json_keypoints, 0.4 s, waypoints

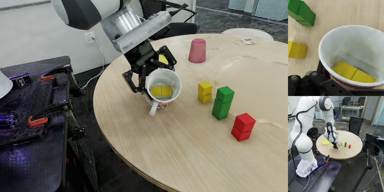R 460 -119 75, 35 -43 -83, -93 -21 -29, 83. Camera 306 -496 375, 20 77 -61, 95 -31 -9
{"arm": {"points": [417.5, -67.1, 175.1, 507.8, -107.8, 90.0, 411.8, -129.4, 60.6]}}

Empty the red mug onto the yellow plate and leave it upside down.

{"arm": {"points": [436.3, -68.1, 195.8, 498.2, -98.4, 92.8, 439.0, -91.2, 74.0]}}
